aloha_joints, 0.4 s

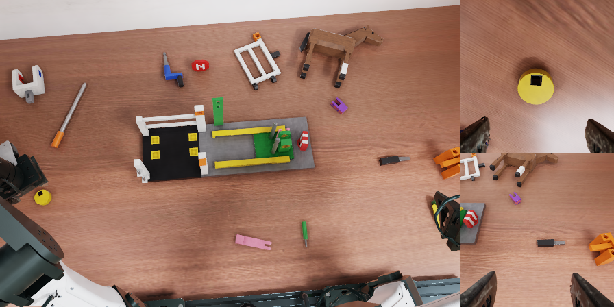R joints -77 50 52 -76 -54 -68, 166 -354 259, 83 2 -56, 2 -100 -1, 51. L joints 38 113 82 -57 0 8, 290 481 75, 2 2 -100, 51 -86 -1, 63. Camera 49 61 910, 33 -4 -94, -8 -100 1
[0.670, 1.966, 1.430, -1.002, 0.000, 0.135, 0.65, -1.348, 0.870, 0.913, -1.322, -0.947, -1.189, 0.52]

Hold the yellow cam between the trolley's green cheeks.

[0.687, 2.032, 1.383, -0.921, 0.008, 0.194, 0.64, -1.348, 0.870, 0.913, -1.322, -0.947, -1.189, 0.52]
